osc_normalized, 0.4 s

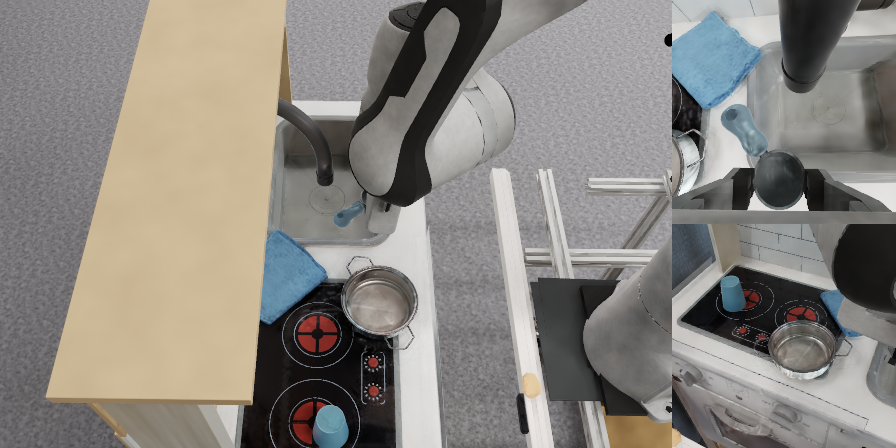R 332 -195 66, 11 6 -99, -5 -100 -7, 35. Camera 379 326 783, 1 -55 -84, -100 -2 0

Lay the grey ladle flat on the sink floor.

[0.070, -0.146, -0.187, 0.005, 0.019, 0.007, 0.24]
